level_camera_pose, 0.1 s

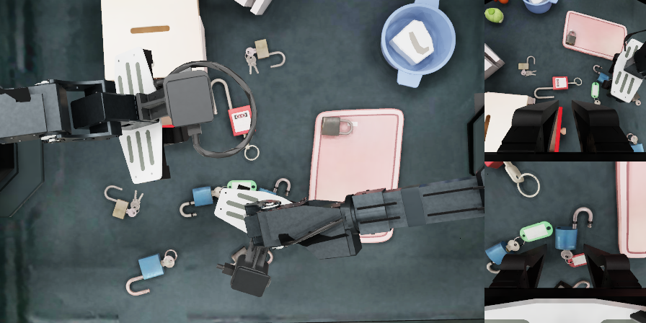R 31 842 -93, -3 100 0, 95 3 -30, 51. L -73 660 40, 53 85 2, 16 -8 -98, 16. Camera 869, 0 100 -2, 100 0 0
R508711227497600500595503470051 L482665260553585502516492402016

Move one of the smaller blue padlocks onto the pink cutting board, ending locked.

R509714228500600500595500468051 L482665260553585501516492402016
